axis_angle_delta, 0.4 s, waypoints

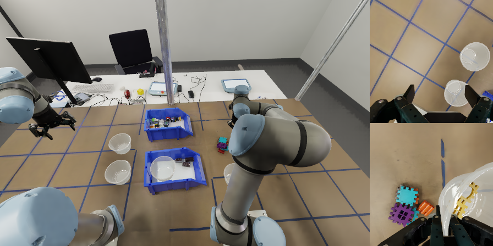R 570 -450 124, -11 -14 -98, -4 -99 14, 8. L 425 472 348, 4 2 -100, 52 -85 0, 90. Camera -48 -67 901, 67 -4 -74, -6 -100 0

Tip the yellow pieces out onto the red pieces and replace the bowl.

right position: -6.6 13.9 6.9; rotation: 0.72 0.10 0.68 31.3; gripper: 0.8
left position: 0.0 0.0 0.0
